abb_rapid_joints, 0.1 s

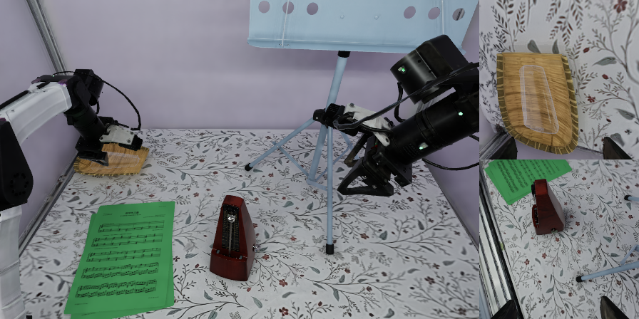R joints 37 81 98 -75 -20 -26, 220 -165 312, 22 56 -80, 93 -37 -1, 69. L joints -2 126 118 -64 1 94, 500 379 128, 32 -3 -95, -94 11 -32, 69. Camera -165 8 671, 76 2 -65, 2 -100 -1
T_ROB_R: MoveAbsJ [36.6,81.1,97.9,-74.7,-19.7,-26.0], vmax, fine, tool0;
T_ROB_R: g_MoveTo 69.2;
T_ROB_L: MoveAbsJ [-1.6,126.1,117.6,-63.5,1.2,94.0], vmax, fine, tool0;
T_ROB_L: g_MoveTo 69.0;

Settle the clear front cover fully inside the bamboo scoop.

T_ROB_R: g_MoveTo 70.4;
T_ROB_L: MoveAbsJ [-1.6,126.0,117.8,-63.5,1.3,93.9], vmax, fine, tool0;
T_ROB_L: g_MoveTo 68.5;
